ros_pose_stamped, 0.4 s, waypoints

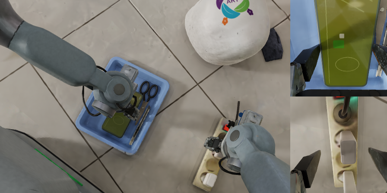R 334 -344 90, 0 0 -100, 16 -99 0, 74. L 272 -23 35, 0 0 -100, 15 -99 0, 73. Camera 157 -194 1102, 18 13 -98, 57 -82 0
right_pose: {position: {x: 0.3342, y: -0.3444, z: 0.0896}, orientation: {x: -0.997, y: -0.081, z: -0.001, w: 0.002}}
right_gripper: {position: 0.0741}
left_pose: {position: {x: 0.2720, y: -0.0231, z: 0.0350}, orientation: {x: -0.997, y: -0.073, z: 0.000, w: 0.001}}
left_gripper: {position: 0.0735}

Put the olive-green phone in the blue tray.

right_pose: {position: {x: 0.3298, y: -0.3484, z: 0.0516}, orientation: {x: -0.997, y: -0.082, z: 0.004, w: -0.001}}
right_gripper: {position: 0.0753}
left_pose: {position: {x: 0.2705, y: -0.0229, z: 0.0240}, orientation: {x: -0.998, y: -0.070, z: 0.001, w: 0.002}}
left_gripper: {position: 0.0322}
